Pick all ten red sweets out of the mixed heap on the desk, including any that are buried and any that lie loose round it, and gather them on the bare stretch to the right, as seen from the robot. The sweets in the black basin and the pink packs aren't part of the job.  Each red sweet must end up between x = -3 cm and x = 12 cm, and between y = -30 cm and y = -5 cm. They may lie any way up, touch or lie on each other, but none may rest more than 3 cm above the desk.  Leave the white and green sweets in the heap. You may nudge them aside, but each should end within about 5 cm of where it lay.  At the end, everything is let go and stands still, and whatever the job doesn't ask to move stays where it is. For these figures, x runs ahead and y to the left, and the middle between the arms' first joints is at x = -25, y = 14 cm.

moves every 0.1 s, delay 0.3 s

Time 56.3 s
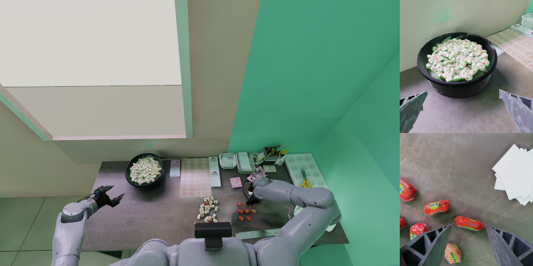C550 R585799353500600500586500551039e616676311 L386753358540557571587501450082e393692246

hold
hold
hold
R499491500
R497483499
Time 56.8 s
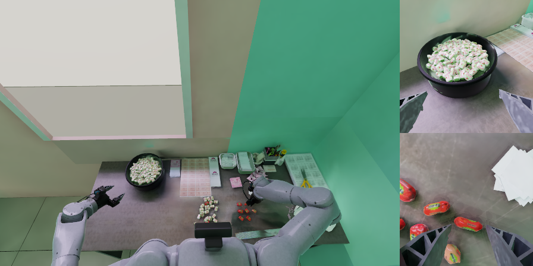C550 R586799354500600500586500551039e616676311 L386753358540557571587501450082e393692246

R482481494501501500514
R468483488501503501514
R450490480500503501508
R442497478500503501500e484499521
R436500474499502501500e477502528
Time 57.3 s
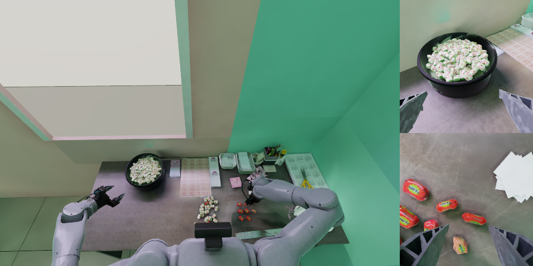C550 R581793352501600500587499549048e616674310 L386753358540557571587501450082e393692246

R438500474499503500500
R436500473500503500500
R437501472500503500500
R436501472499503500500
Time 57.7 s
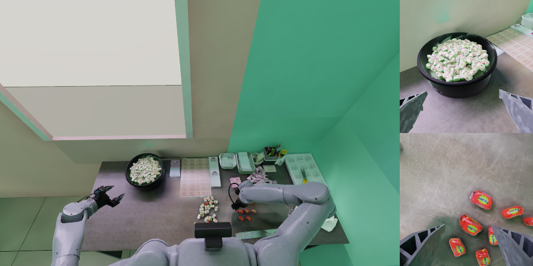C550 R559791344500600501591500542053e610674317 L386753358540557571587501450082e393692246

R436501472499503500500
R442501475499503501500e462524521
R449501476499503501500e466524515
R462501482499504501500
